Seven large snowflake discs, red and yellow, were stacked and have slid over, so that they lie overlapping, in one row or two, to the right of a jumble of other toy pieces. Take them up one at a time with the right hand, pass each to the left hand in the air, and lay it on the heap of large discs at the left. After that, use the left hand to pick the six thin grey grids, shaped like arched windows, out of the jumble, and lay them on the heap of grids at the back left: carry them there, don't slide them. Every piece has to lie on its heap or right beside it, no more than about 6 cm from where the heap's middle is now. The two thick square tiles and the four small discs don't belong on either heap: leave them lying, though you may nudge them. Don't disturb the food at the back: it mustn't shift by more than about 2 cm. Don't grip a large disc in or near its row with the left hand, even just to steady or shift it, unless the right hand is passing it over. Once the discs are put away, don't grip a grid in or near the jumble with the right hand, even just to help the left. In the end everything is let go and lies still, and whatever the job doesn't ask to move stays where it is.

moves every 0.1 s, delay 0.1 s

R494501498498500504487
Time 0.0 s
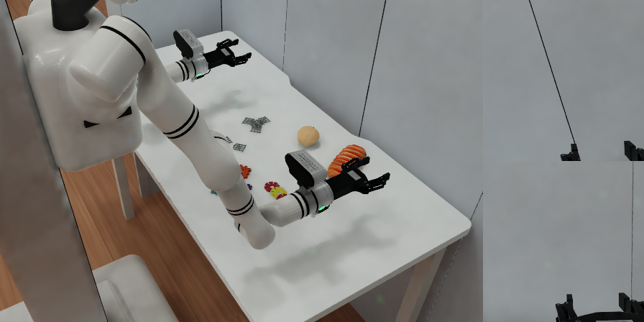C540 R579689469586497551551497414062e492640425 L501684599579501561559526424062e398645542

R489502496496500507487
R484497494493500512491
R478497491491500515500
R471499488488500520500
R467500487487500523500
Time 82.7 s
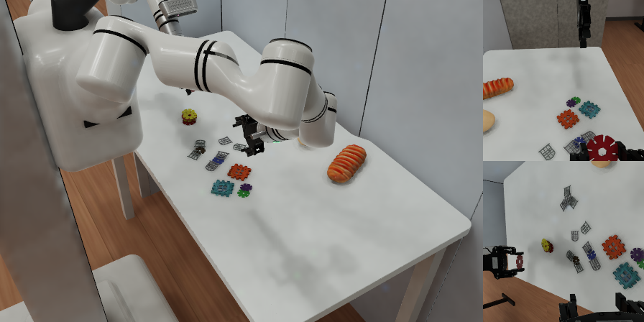C540 R500678477461569562534573440054e515582395 L469684537538568438415499447039e392605577

R521519476479498485500 L489534534522501512490
R520519478479498485500 L490534533522501512490
R520517481480497485500 L491536532523501512490
R518517482480496485500 L492537530523502512490
R517518483480495486500 L492539527522503512490
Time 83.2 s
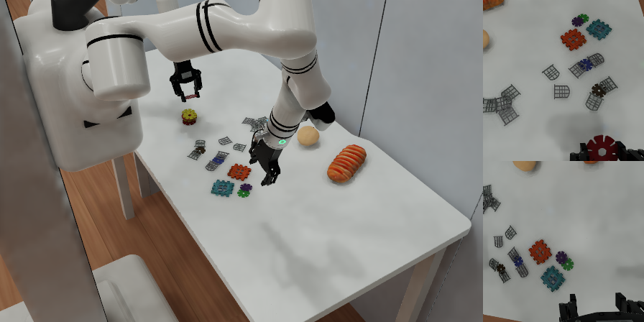C540 R512691460485596524546528416054e514566415 L462705557515596475416500446039e405596578

R513515487483495488500 L494535520518503510490
R510513490485495490500 L497530515515502508490
R506510491489496494500 L499523509511501506490
R505508494493497496500 L500518504508501504490e511519491
R505506493497499497500 L501512501504501502490e499520496
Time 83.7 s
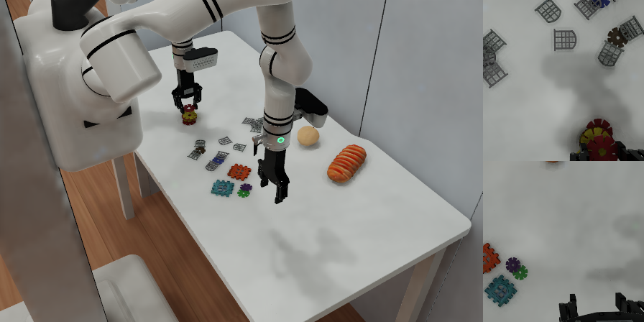C540 R518697453499600502552502415054e510562437 L460718564501600499415500447039e419598573

R503505495 L500508498
R501503496 L500504499
R500502497 L500502498
L501501497
L501500498
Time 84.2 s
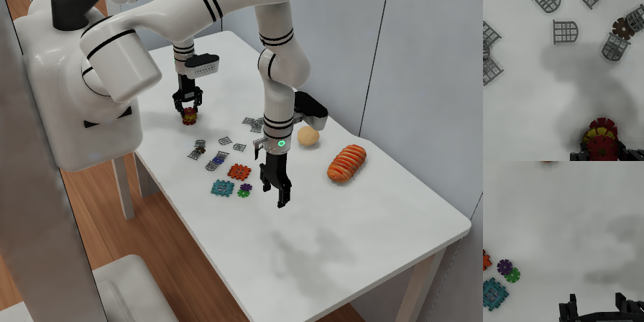C540 R519698452501600500553500415054e510563440 L460721565500600501415500448039e419603572

R501500498 L501500498
R501500498 L501500498
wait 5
L501493498499501500514
L501487496499502500511
L507478486501510500507
L512473473501518500500
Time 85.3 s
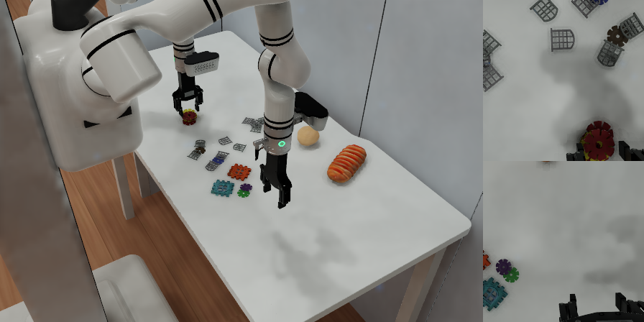C540 R519698452501600500553500415054e510563440 L461716562500600500412500453049e421602571

L519479455500526499500e519497490
L522488446501529500500e527507482
L520503447500526500500
L516512462500521500500
L507515484501511500500
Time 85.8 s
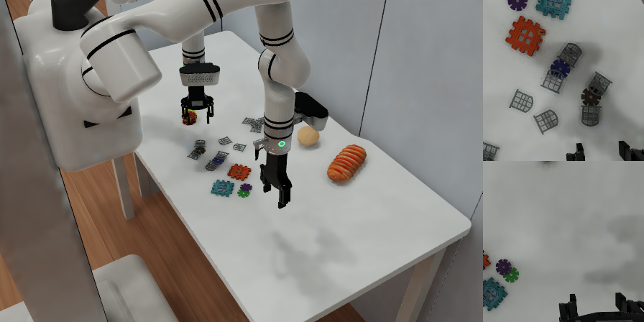C540 R519698452501600500553500415054e510563440 L470713540500600499400500492049e430602566

L504513494501505500500
L501508501
L500503501e498506500
L500500502e497504501
hold
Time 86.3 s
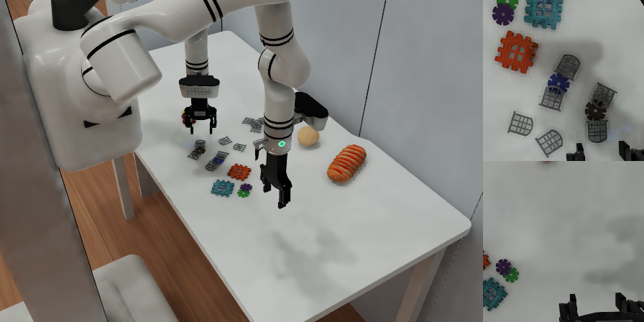C540 R519698452501600500553500415054e510563440 L471717536500600500400500499049e433606562

hold
hold
L499505499500500500494
L498509497500500500494
L497514496
L497515495500501500500
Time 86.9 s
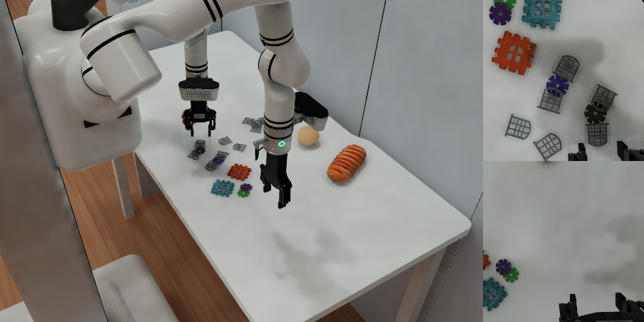C540 R519698452501600500553500415054e510563440 L471720535500600500400500500044e433609561

L497514496
L499512498e495514496
L500508500e495513498
L499505500
L500502500
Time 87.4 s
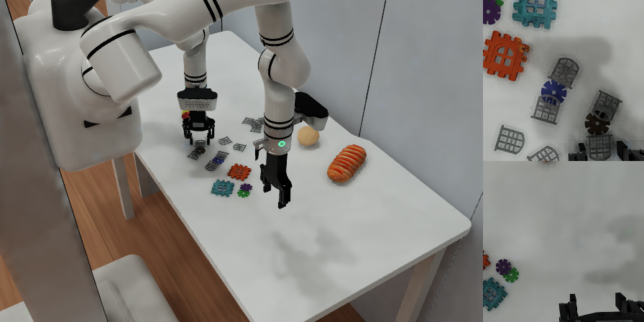C540 R519698452501600500553500415054e510563440 L470725534500600500400500501044e432614560

hold
hold
hold
L501501501
hold
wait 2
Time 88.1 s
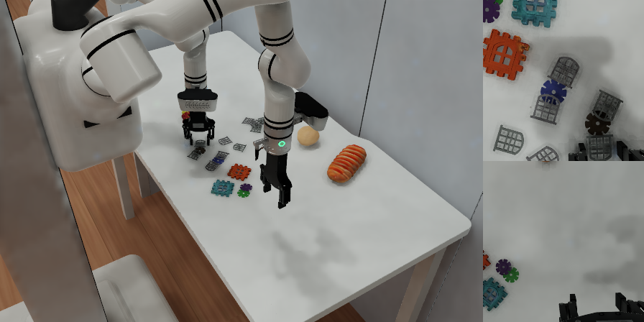C540 R519698452501600500553500415054e510563440 L470725534500600500400500500043e432614559

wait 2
L500501500500500500478
L500501500500500500479
L500500500500501500486
L499500500500501500493
L501494501500498500493
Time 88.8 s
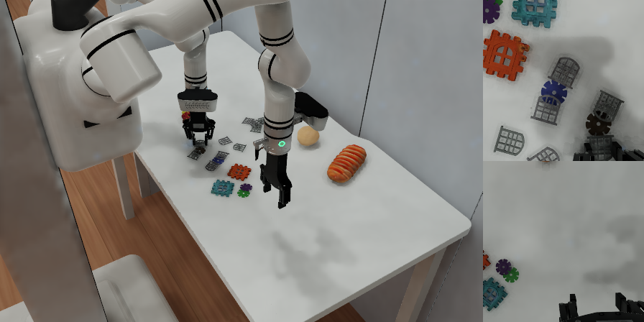C540 R519698452501600500553500415054e510563440 L470725534500600500400500501030e432614560

L502488502500497500493
L510482507498487498490
L517479509496478496490
L526480516495470494490
L532483519494465494490
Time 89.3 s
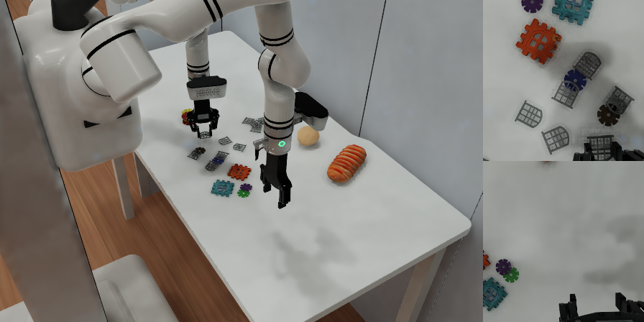C540 R519698452501600500553500415054e510563440 L475719536504600497403503476030e430611563

L537488523494463494490
L538492524494463493490
L538496523494462493490
L537499522493463494490
L537503521493464494490
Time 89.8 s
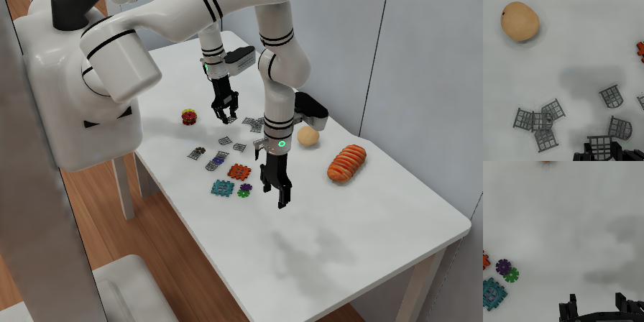C540 R519698452501600500553500415054e510563440 L495714549521598494446506416030e429612563

L538506522494463493490
L532509518495469494490
L526510514496475495490
L517511509497482497490
L512510505498489498490
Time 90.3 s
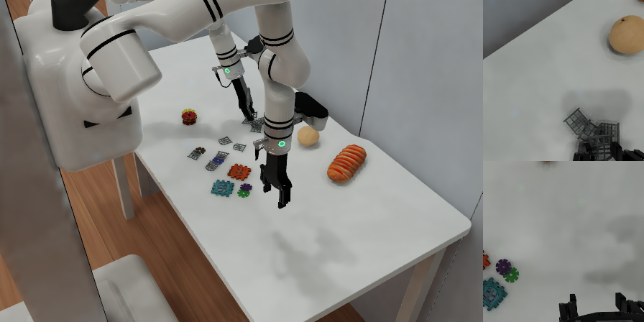C540 R519698452501600500553500415054e510563440 L508719558532595499495501400030e433617557

L506508503499494499490
L504506501
L502503499
L502500499
L502499499
